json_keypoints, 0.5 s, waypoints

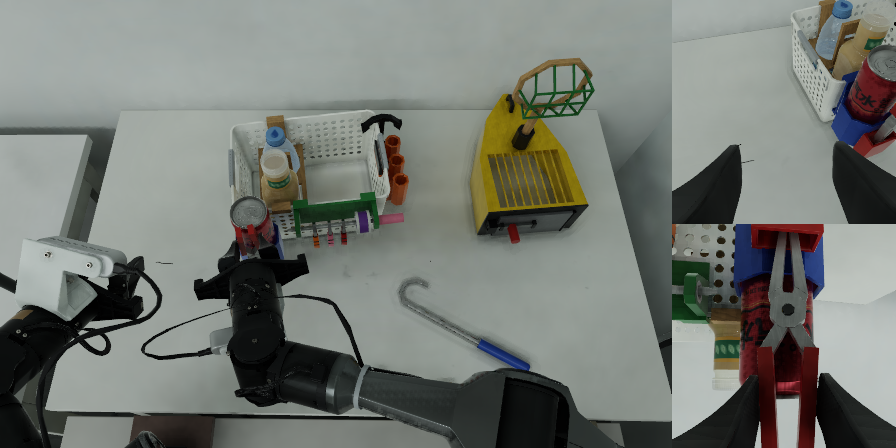R 288 155 206, 82 24 -51, -27 96 1, 29. L 237 308 267, 80 -18 -58, -22 -98 0, 49. Camera 3 14 854, 44 3 -90, 2 -100 -3
{"right": {"points": [189.0, 127.0, 268.1, 294.7, 131.6, 206.2, 281.3, 179.2, 206.7]}, "left": {"points": [141.5, 329.6, 336.7, 229.6, 274.8, 267.2, 244.6, 342.0, 267.3]}}

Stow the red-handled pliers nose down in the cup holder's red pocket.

{"right": {"points": [189.9, 125.7, 248.3, 294.2, 135.0, 186.5, 283.7, 172.5, 186.8]}, "left": {"points": [141.5, 329.5, 336.6, 229.5, 274.9, 267.0, 244.5, 341.8, 267.2]}}
